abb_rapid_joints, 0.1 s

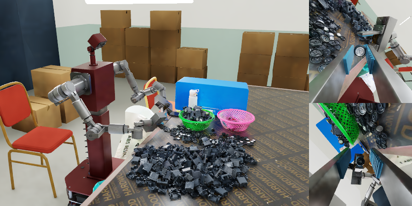R joints -59 92 81 -63 73 69 47, 511 20 104, 24 93 -30, -63 -8 -77, 36. L joints -110 -81 115 -102 -62 60 -1, 490 83 118, 32 -88 -34, -61 -47 64, 23. Camera 1034 -1616 863, -32 88 -34, 94 34 0
T_ROB_R: MoveAbsJ [-59.5,91.9,80.5,-62.9,73.1,68.6,46.8], vmax, fine, tool0;
T_ROB_R: g_MoveTo 36.0;
T_ROB_L: MoveAbsJ [-110.3,-81.5,115.5,-101.9,-62.1,60.1,-0.8], vmax, fine, tool0;
T_ROB_L: g_MoveTo 23.0;

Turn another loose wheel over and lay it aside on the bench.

T_ROB_R: MoveAbsJ [-57.1,89.9,77.0,-64.6,68.7,65.8,35.7], vmax, fine, tool0;
T_ROB_L: MoveAbsJ [-116.4,-78.0,121.4,-105.7,-51.6,70.1,-15.3], vmax, fine, tool0;
T_ROB_L: g_MoveTo 0.0;
